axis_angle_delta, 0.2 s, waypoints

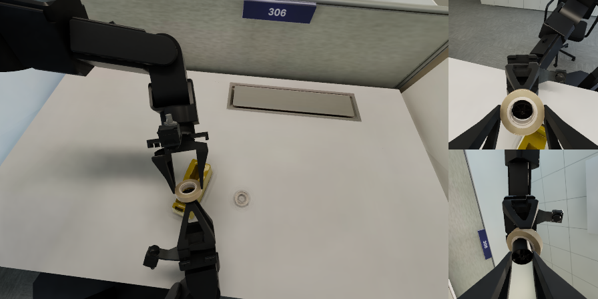R 426 117 188, 20 79 57, -14 -56 82, 23. L 434 150 216, -21 -85 -49, -97 25 -1, 47. Camera 452 38 549, 20 40 -89, 91 -41 2

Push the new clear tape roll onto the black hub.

right position: 0.1 0.0 0.1; rotation: -0.48 -0.87 0.14 0.4; gripper: 1.8
left position: 0.2 0.4 -0.9; rotation: 0.42 0.57 0.71 0.6; gripper: 4.2
